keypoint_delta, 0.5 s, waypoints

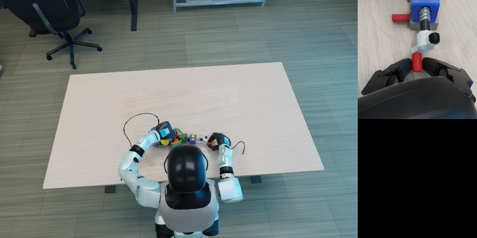R 150 1080 421, -64 77 7, 11 1 99, 13, tips -10 72 124, -9 93 122, -47 42 56. L -96 1024 468, -14 89 42, 98 5 22, 7, tips 9 72 124, 8 86 126, 46 40 54. Camera 1105, -2 88 47, 100 2 0

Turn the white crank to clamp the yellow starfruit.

R500500499501501515498501489t500500500i500500500 L499496497498501497512502500t500500500i500499500m500500500
